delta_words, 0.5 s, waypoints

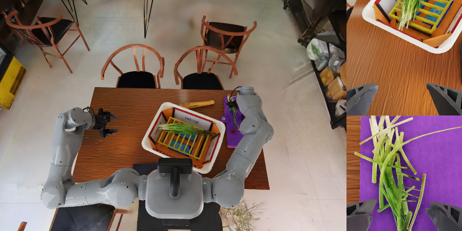R 395 1227 693, 2 96 26, 100 1 -8, 61. L -325 1005 475, 49 83 27, 17 22 -96, 55. Camera 1305, -1 89 47, 100 2 0

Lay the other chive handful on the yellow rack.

R down 20 away 4 tipaway 0 close 9 L right 0 tipaway 0 open 1
